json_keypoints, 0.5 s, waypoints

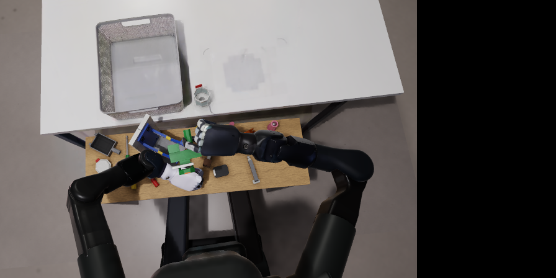R 387 7 310, 12 78 -61, -20 62 76, 17, tips -54 92 159, -59 132 171, -48 91 112, -66 101 104, -85 106 97. L 333 3 -50, 33 -56 -76, -87 -49 -2, 37, tips -5 91 163, -6 153 170, 13 109 112, 26 107 111, 47 108 113. Camera 208 -24 1061, 22 -3 -97, -16 -99 -1
{"right": {"points": [372.8, -87.3, 383.6, 390.5, -4.8, 296.3, 383.0, 18.1, 324.2], "thumb": [-54.0, 92.4, 158.6], "index": [-58.6, 131.8, 170.7], "middle": [-48.0, 90.7, 112.0], "ring": [-65.8, 100.6, 103.9], "little": [-84.5, 105.7, 96.6]}, "left": {"points": [293.2, 69.7, 41.1, 308.0, -11.0, -51.1, 357.8, 16.8, -49.7], "thumb": [-4.8, 91.1, 163.1], "index": [-5.8, 152.7, 170.1], "middle": [12.7, 109.1, 112.4], "ring": [26.4, 106.5, 111.1], "little": [46.8, 108.4, 113.3]}}

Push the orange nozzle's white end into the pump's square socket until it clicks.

{"right": {"points": [372.9, -87.2, 383.6, 389.0, 0.4, 302.6, 384.9, 12.8, 317.7], "thumb": [-54.0, 92.3, 158.7], "index": [-58.6, 131.7, 170.6], "middle": [-48.0, 90.7, 111.9]}, "left": {"points": [295.4, 64.3, 30.0, 306.9, -17.9, -62.3, 362.4, 12.9, -61.0], "thumb": [-4.8, 91.5, 163.0], "index": [-5.8, 152.3, 170.1]}}
